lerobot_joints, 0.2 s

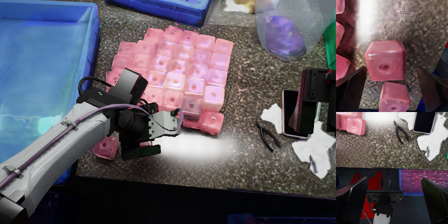R joints -12 86 110 -87 -6 -11, 279 -277 300, 46 1 -89, 1 -100 -1, 87. L joints -22 99 68 -50 20 58, 289 79 62, 2 -38 -92, -99 -13 3, 83. Camera 111 -11 705, 38 2 -92, 6 -100 0
{"right_j1.pos": -12.1, "right_j2.pos": 86.4, "right_j3.pos": 110.3, "right_j4.pos": -86.8, "right_j5.pos": -6.2, "right_j6.pos": -10.9, "right_grip.pos": 100, "left_j1.pos": -22.2, "left_j2.pos": 98.7, "left_j3.pos": 68.3, "left_j4.pos": -49.7, "left_j5.pos": 20.4, "left_j6.pos": 58.2, "left_grip.pos": 95}

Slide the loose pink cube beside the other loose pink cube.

{"right_j1.pos": -12.1, "right_j2.pos": 86.4, "right_j3.pos": 110.3, "right_j4.pos": -86.8, "right_j5.pos": -6.2, "right_j6.pos": -10.9, "right_grip.pos": 100, "left_j1.pos": -22.1, "left_j2.pos": 99.3, "left_j3.pos": 66.8, "left_j4.pos": -46.1, "left_j5.pos": 20.8, "left_j6.pos": 58.8, "left_grip.pos": 94}
